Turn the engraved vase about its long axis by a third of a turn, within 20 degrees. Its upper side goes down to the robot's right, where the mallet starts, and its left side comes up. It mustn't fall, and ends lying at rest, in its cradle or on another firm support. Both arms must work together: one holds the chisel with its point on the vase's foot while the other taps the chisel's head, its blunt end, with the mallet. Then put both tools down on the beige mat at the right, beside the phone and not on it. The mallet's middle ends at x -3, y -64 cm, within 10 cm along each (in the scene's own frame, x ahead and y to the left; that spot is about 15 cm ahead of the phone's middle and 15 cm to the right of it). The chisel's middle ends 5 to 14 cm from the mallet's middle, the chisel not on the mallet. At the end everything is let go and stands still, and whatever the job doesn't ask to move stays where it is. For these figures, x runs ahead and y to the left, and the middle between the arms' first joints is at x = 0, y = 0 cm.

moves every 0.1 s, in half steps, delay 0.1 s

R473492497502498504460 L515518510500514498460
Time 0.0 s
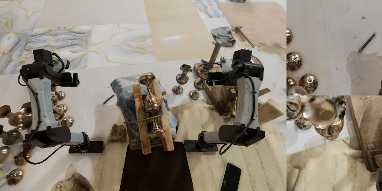C560 R599660365497589546600502502089 L401658359498589546600501502089

R445482492505498509460 L533538520500528496460
R424474485508496513465 L548552529501540494460
R419466477512498515485 L558552533505550491473
R422460467512502519493 L561546535511552491483
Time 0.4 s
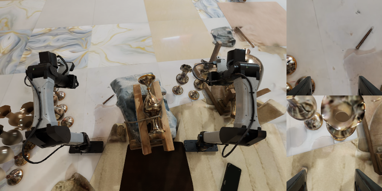C560 R588658364491588547600506507045 L405666362507591542599497489036

R423462465511502521500 L561542537513552490500
R427466462507502521500 L563542539513554490500
R427468460505502522500 L563542539513554490500
R426466456503502524500 L563548541511554489500
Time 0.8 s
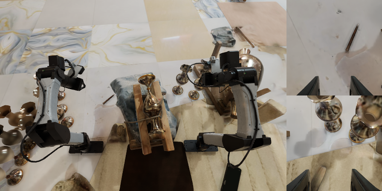C560 R575653360481584551598515511045 L413675366521589541594494466033

R430462452505502526500 L563554539511554489500
R432458454505502526500 L563552535511554487500
R432456454505502526500 L564550531512552486500
R433456460503502526500 L549530522511538489500
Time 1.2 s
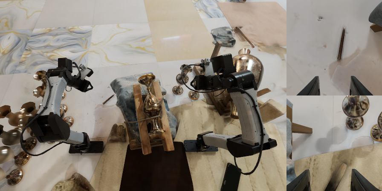C560 R562649352469580551595526517045 L421685371534587535583490445033

R434458466503502526500 L536512514509526493500
R434456472503502526500 L521496508509516495500
R433452476505502526500 L516496502505510495500
R431448480505502528500 L514498500503508494500
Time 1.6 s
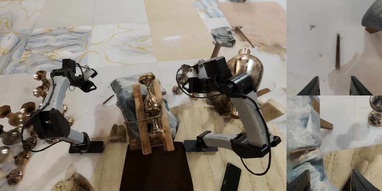C560 R550644346457577548590537521045 L423687373538585536578491438033

R428450484505502526500 L514498496501506494500
R426454489503504526500 L512500497500506496500
R422454491503504526500 L508500497
R424452489503504526500 L506500497
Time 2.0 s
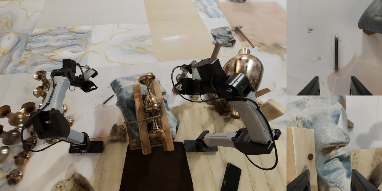C560 R537639341447572545585546525045 L425686373541584535576491435033

R426450487503504526500
R432452484503504526500
R444456484503504524500
R454460487502504520500
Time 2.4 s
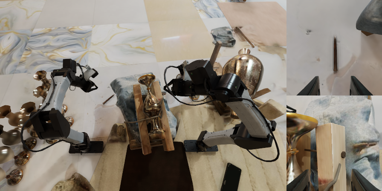C560 R525635336439567542579555527045 L425686373541584535575490435033

R471464497504506516500
R476468499504506514500
R479472496504506514500
R479472492504504514500
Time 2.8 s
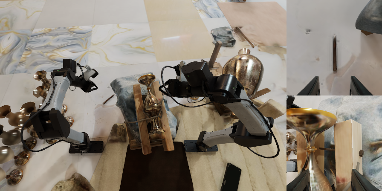C560 R521633334436564542576559527045 L425686372541584535575490435033

R481472496503504512500
R484474498503504512500
R482474500503504510500
R484476498503502510500
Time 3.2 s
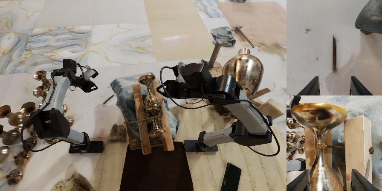C560 R518632332434563541574561527045 L425687372541584534575490435033

R484476498503502510500
R490478499503502510500
R492478503503504508500
R495480505505504507500
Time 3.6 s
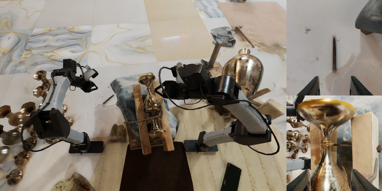C560 R516631331432562540573563527045 L425687372541584534575490435033

R496482504505504505500
R498484504505504505500
R499484506505504505500
R499484506505502505500
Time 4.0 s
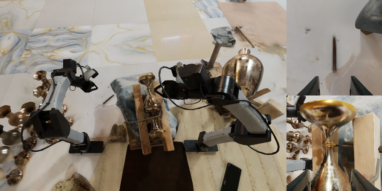C560 R516630332432561541573563526045 L425687372541584534575490435033

R500486504
R500490502
R502496500
hold
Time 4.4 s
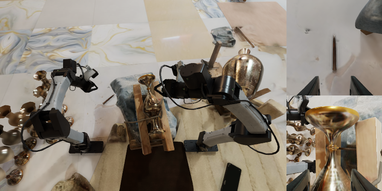C560 R516629332431559542572564527045 L425687372541584534575490435033

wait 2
R492508503501502492500 L505526505496500502500
R485516508502504486500 L509552511491500507500
R475524513502504480500 L514576516485502510500
R476540517501506474500 L514592514481500512500
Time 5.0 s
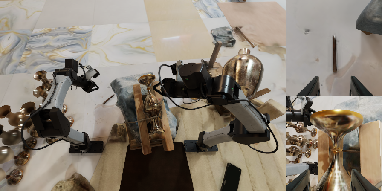C560 R513628333432559544573563528045 L427691374540586531574489434033

R478546519500506470500 L510594515481498512500
R484544516500506470500 L510590515484498514500
R486540516501506472500 L508588517486498514500
R488542516503506471500 L510590515485498512500
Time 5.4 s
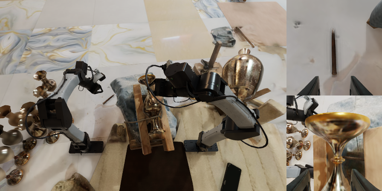C560 R508632336440566546580554526045 L430704376535591521574487434033

R490544515503506471500 L512590513487498512500
R490544517501506474500 L511586509489498509500
R497536512501504478500 L507564505493498507500
R501532510500502480500 L506554503496496504500
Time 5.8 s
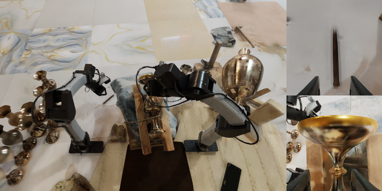C560 R504637338448570549585546524045 L433717379531594515574486434033

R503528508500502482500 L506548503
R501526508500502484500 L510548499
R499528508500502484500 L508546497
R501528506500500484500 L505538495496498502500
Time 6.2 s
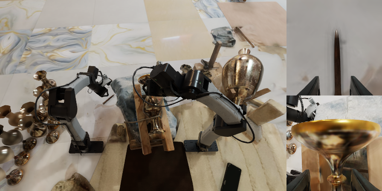C560 R504638339451571550587544524045 L435722380530594515574487434033

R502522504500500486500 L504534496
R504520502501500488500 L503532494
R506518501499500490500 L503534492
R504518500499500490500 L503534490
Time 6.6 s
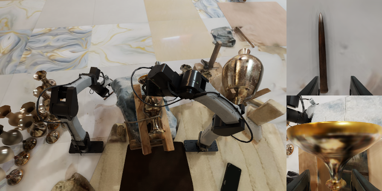C560 R504639340452572550588542524045 L436724381530594516574488434033

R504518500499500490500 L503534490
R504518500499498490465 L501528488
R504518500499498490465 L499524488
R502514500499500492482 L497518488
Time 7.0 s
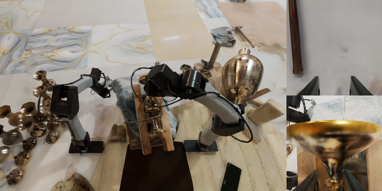C560 R505640340454573551589539524016 L437726381529594516574488434033

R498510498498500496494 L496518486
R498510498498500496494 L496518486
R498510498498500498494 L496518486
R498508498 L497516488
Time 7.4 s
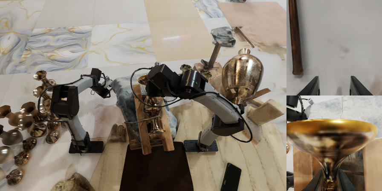C560 R504640340454573551589539524016 L436728380529595515575487435033

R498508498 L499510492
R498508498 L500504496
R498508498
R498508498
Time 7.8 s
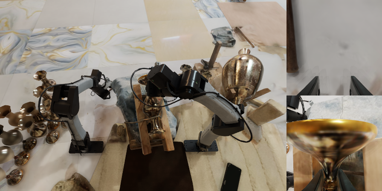C560 R504640340454573551589539524016 L436729379529595514575487435033

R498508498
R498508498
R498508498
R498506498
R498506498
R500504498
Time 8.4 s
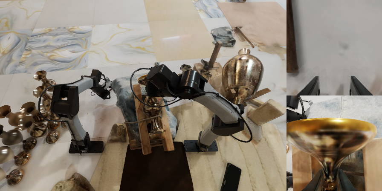C560 R504640340455573551589539524016 L436729379529595514575487435033

R500504498
R500504498
R500504498
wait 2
R500504498
hold
R500504498
L488498516498500504500
R500504498 L476500533499500506500
R500504498 L468498550497500510500
R500504498 L465498561497500512500
R500504498 L475498561496500515500
L487498558496502515500
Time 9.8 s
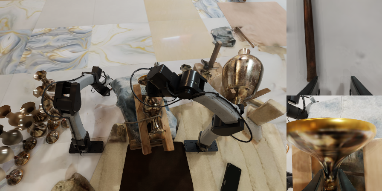C560 R504640340455573551589539524016 L433729388524596513576490435033

R500504498 L502500550493502513500
L508502537493502513500
L515502526493502511500
L510502513495500507500
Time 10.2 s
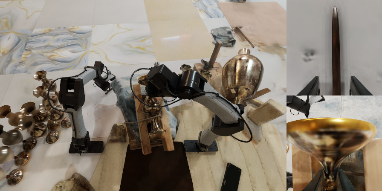C560 R504640340455573551589539524016 L435729396519597512575494434033

L506502513495498507500
R500504498 L504500514495496505500
L506500519496498504500
L508502519
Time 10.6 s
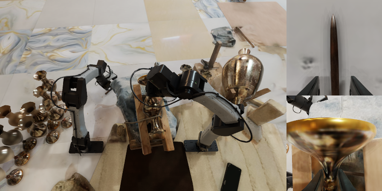C560 R504640340455573551589539524016 L436729398517598511575495435033

L508502517496498504500
L508502517497498506500
L506502513496498504500
L503502508
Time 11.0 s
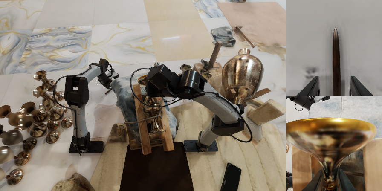C560 R504640340455573551589539524016 L438729400515598511575496434033

L496502504
R500504498 L496500504
L497500506
R500504498 L497500508
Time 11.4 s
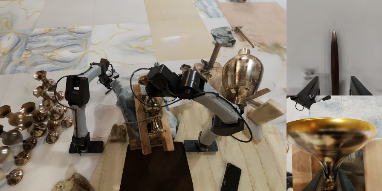C560 R504640340455573551589539524016 L438729400515598510576495435033

L497502506
L496502502
R500504498
hold
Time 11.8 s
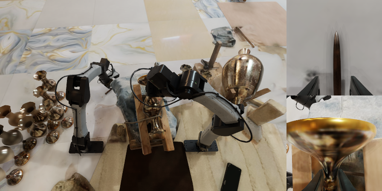C560 R504640340455573551589539524016 L438729401514599509576495435033

R500504498
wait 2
R500504498
R498502498494496515490 L502510502
R498502496492492531490 L504520502500498500500
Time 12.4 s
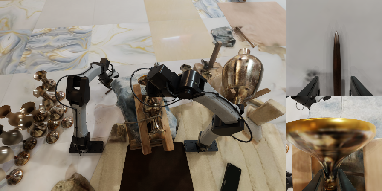C560 R504640340454572551589539524016 L438729401514599509576495435033

R496500496489488546490 L506528501
R491498493486484552490 L506530501500496500500
R491496493484482552490 L506530499
R493492489488480550490 L505530495
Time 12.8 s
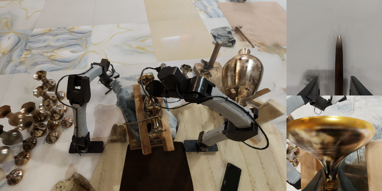C560 R504640341434559547574563524016 L438732402514599510577495437033

R493490489488480550490 L507528493500498500500
R494488487492478551490 L507526493
R494486485494478551490 L507520493
R496486484496476551490 L507518495
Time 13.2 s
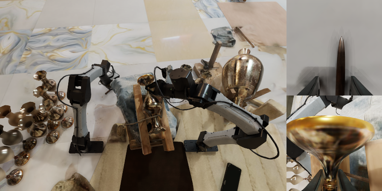C560 R504641341418541540552583521016 L438734402514599510578495438033

R494484485498476551490 L507516493
R496484482500474550490 L507514491
R498482482504478534514 L507514491498500500468
R498486482508482517514 L505514489498500500468
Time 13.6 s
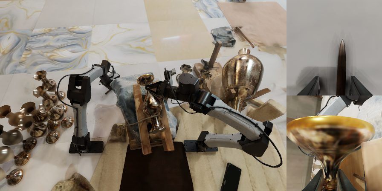C560 R504641341408520534528594518018 L439734403514598511578496438013

R498484484509486505512 L505512487496502500488
R503494492508492501500 L505512487496502500493
R505496495506496499500 L505512487496502500493
R505496495506496499500 L505512487496502500493
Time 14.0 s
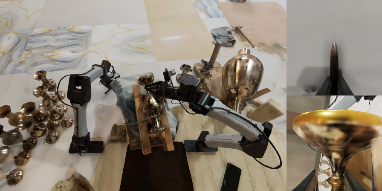C560 R503639340406516530523595521029 L439735403513598511578497438008

R508498497508502481500 L503506488
R508500497510506465500 L503500488
R508500501510510452500 L500488486
R513494505514514448500 L500476484
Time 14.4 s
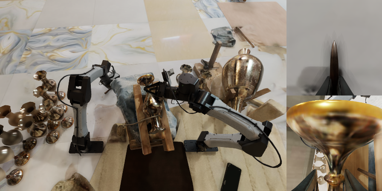C560 R501641338409529529536590523029 L439735403513598511578497438008

R519488508516516450500 L498464486
R521486508517516454500 L496454484
R521482508514516464500 L496448484
R521482506515514470500 L497442490
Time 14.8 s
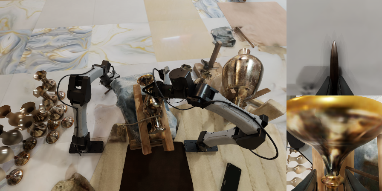C560 R502643339420550534559577525030 L438734401513599508578495438008

R519480506513512474500 L498436498
R517480506513512474500 L499432506508500497493
R517480506511512475500 L497426512512500497493
R517480506510512481500 L498424514512500497493
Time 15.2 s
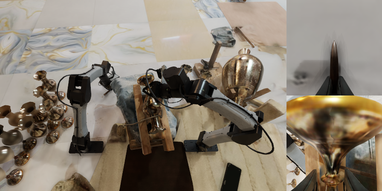C560 R502643339430560538570566526030 L438733398512599504578493438008

R515478506510510485500 L498424516514500496493
R515478506509508493480 L498432516512500497493
R513478507508508497480 L498438514512500497493
R510480503506506499487 L498442514512500497493
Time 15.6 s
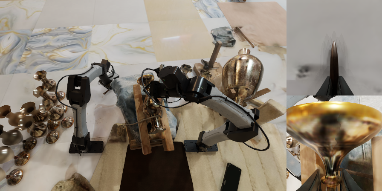C560 R503642340435563542575561526018 L438731398512599505578493438008

R508486497504502500492 L498446514512500497493
R508486497504502500492 L498446516512500497493
R508486497502502500493 L498446516512500497493
R506488499500498518490 L500450516512502497493
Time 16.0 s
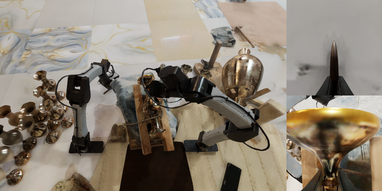C560 R503641339436563543576560526017 L438728399512599506578494438008

R504488502496494535490 L501466510510502497493
R502486500494490549490 L500488502
R498486498490488556490 L500506498
R498484498491488557490 L500512496
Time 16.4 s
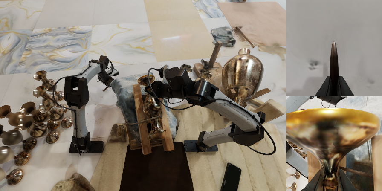C560 R503641339423550539562574526017 L438722400514598511578496437008

R500484498491486557490 L500512496
R500486498492486555490 L498512496
R500486498490486556490 L498512496
R500488500495490539514 L497512494
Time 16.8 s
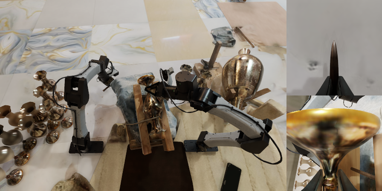C560 R503640339410529533537590524017 L438722400514598511578496437008

R502488498497492525514 L497512494
R502490500499496512510 L500510496
R502488500499498510500 L500508500
R502488504499500510500 L500506500
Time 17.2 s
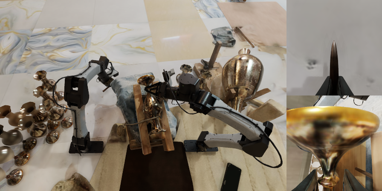C560 R503641339408524530531592524029 L438723400514599510578496437008

R502488504499500510500 L500506500
R502490504503504492500 L500506500
R504492504507508473500 L500506500
R504492504511510458500 L500506500
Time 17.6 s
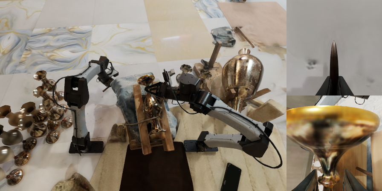C560 R503641339408526530534591523029 L438723400514599510578496437008

R507492505514512450500 L500506500
R511498505516514446500 L500504500
R515504508517516442500
R517506508517516442500
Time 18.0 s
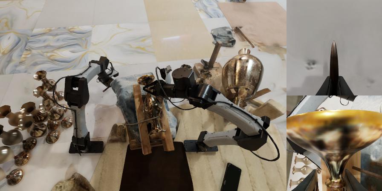C560 R502640339419547535556579525029 L438724400514599510578495437008

R519504506517516442500
R521502506517516442500
R523500505517514442500
R523500505516514446500
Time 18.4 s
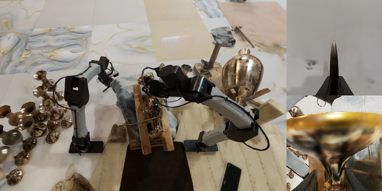C560 R501641339437565542577558525029 L438724400514599510578495437008

R525500505514512450500
R525500503512510464500
R525498503510506479500
R522496501509504489500
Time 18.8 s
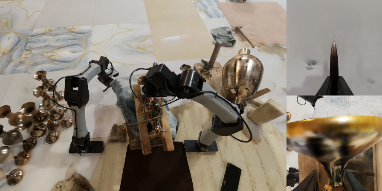C560 R503642339453575547588541524029 L438724400514599510578495437008

R514490502507504495500
R508486503508502497500
R506484503508502499500
R505486505506502501500
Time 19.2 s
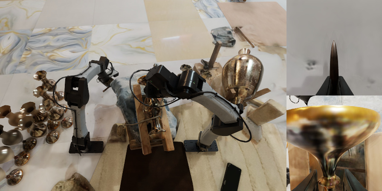C560 R504641339455575548589539523029 L438724400514599510578495437008

R500492504
R500496502
R498496502
hold
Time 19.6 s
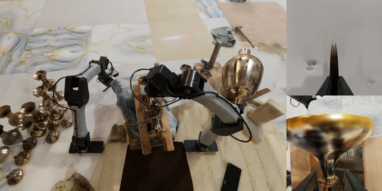C560 R505641340455574550589538523029 L438724400514599510578495437008

hold
hold
hold
hold
R498502500500500500481
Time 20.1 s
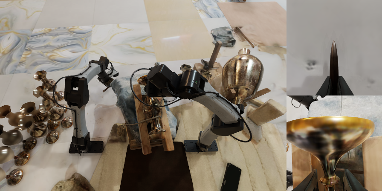C560 R505640340455574550589539524029 L438724400514599510578495437008

R498502500500500500481
R500502500500500500490
R500502500500500500494
R500502500500500500494
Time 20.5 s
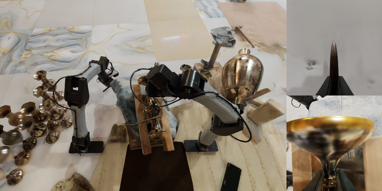C560 R504640340455574550589538524016 L438724400514599510578495437008

R500502500500500500494
R498502498496496517490
R498500498494494533490
R494500497491488545490
R492500497488486550490
R491500495486484552490
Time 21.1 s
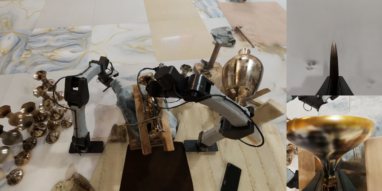C560 R504640340439564547579556526016 L438724400514599510578495437008

R491500495486484552490
R491498493488484552490
R491496495490484552490
R491496493490482552490
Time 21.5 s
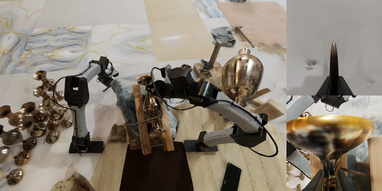C560 R504640340421547540559577525016 L438724400514599510578495437008

R491494493490482554490
R491494493490482550490
R491494493491482545490
R493494493496486531514
